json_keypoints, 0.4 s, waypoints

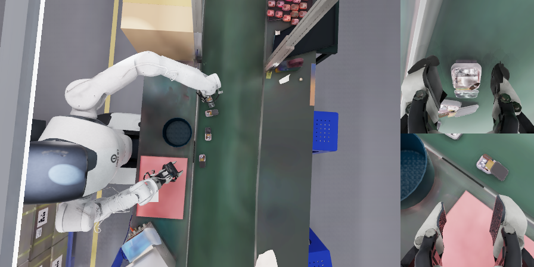R 365 -52 130, 64 50 -58, 62 -79 0, 57. L 505 385 14, 0 0 -100, 88 48 0, 58. Camera 480 83 1281, 0 5 -100, 100 7 0
{"right": {"points": [288.6, -112.1, 199.6, 341.8, -21.8, 129.8, 389.0, -82.2, 129.7]}, "left": {"points": [505.6, 384.6, 133.9, 539.5, 403.7, 13.9, 471.0, 366.6, 13.9]}}

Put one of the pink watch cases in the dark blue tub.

{"right": {"points": [288.6, -112.2, 199.9, 341.9, -22.1, 130.0, 388.9, -82.4, 129.9]}, "left": {"points": [506.1, 382.9, 126.3, 522.7, 392.5, 6.3, 488.8, 374.5, 6.3]}}
